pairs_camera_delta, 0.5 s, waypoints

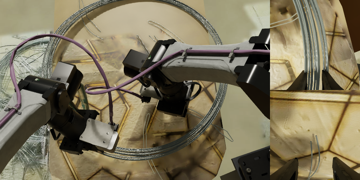R 121 41 843, 29 38 88, 31 -90 29, 39. L -83 135 772, 51 55 67, -32 84 -44, 17. Camera 852, -8 -33 -94

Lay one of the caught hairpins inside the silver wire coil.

R: position x=+7 y=+12 z=+27 rotation rx=-0.1 ry=-0.5 rz=-1.4 grip=-1 | L: position x=+2 y=-2 z=-2 rotation rx=+0.4 ry=+0.4 rz=-0.7 grip=-6
